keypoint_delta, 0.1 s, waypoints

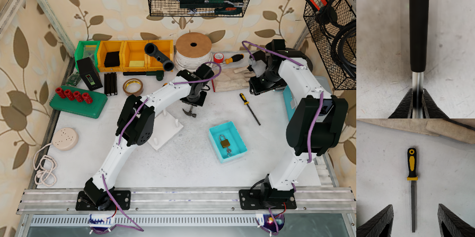R 299 716 526, -7 96 26, 94 -2 34, 43. L 44 809 537, 7 95 31, 94 4 -33, 9. Camera 840, -3 87 49, 100 4 0

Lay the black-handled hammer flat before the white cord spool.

R495525518494496504484499506 L501507505499500499516502493
